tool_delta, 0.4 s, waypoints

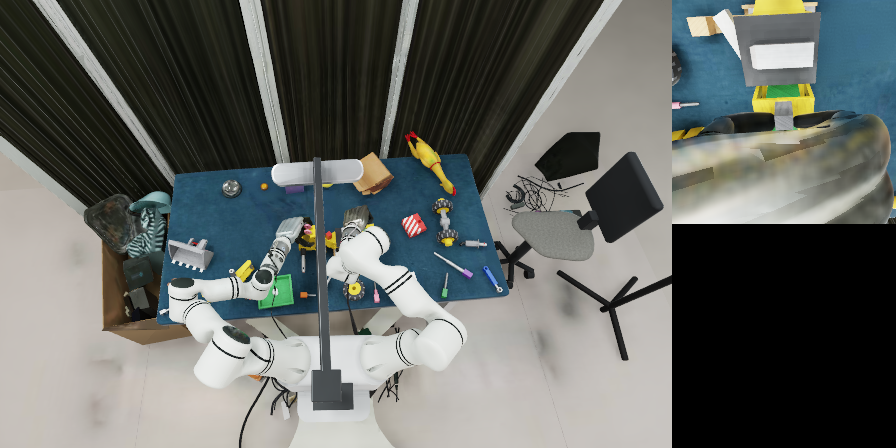R 77 1226 602, 12 99 2, -3 -2 100, 15, tips -5 93 117, -20 109 146, -18 82 83, -33 77 73, -53 77 67. L -89 1255 589, 69 72 6, -8 0 100, 45, tips -4 88 142, 13 128 162, 19 77 104, 39 77 99, 54 76 80. Camera 1356, 0 89 45, 100 0 0

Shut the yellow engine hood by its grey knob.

R501497504502501500510t500499502i500501500 L500500500500500500455t500499501r500500500
